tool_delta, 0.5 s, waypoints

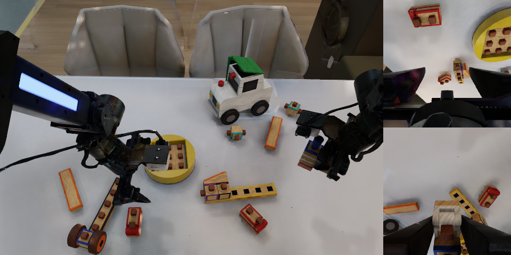R 285 528 347, -21 97 14, -53 1 -85, 31. L -95 571 316, 48 87 -5, 8 1 100, 79. Camera 702, 0 76 64, 100 0 0

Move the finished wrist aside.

R500502498499498499469 L458525538497498498505
